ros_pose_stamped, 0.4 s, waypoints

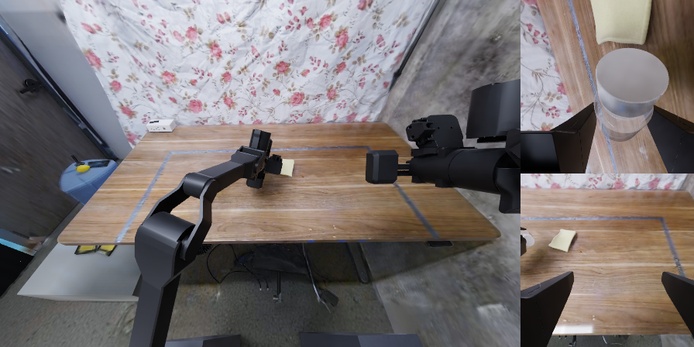R 351 -261 279, 76 -3 -65, -2 -100 2, 86. L 584 31 83, 75 -15 -65, -61 24 -76, 41. Camera 83 40 541, 69 0 -72, -2 -100 -1
right_pose: {position: {x: 0.3509, y: -0.2605, z: 0.2793}, orientation: {x: 0.907, y: -0.006, z: 0.421, w: 0.014}}
right_gripper: {position: 0.0860}
left_pose: {position: {x: 0.5843, y: 0.0306, z: 0.0827}, orientation: {x: -0.535, y: 0.733, z: -0.309, w: 0.285}}
left_gripper: {position: 0.0411}

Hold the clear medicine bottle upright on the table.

right_pose: {position: {x: 0.3509, y: -0.2605, z: 0.2796}, orientation: {x: 0.907, y: -0.007, z: 0.421, w: 0.014}}
left_pose: {position: {x: 0.5842, y: 0.0353, z: 0.0783}, orientation: {x: -0.630, y: 0.651, z: -0.368, w: 0.208}}
left_gripper: {position: 0.0219}
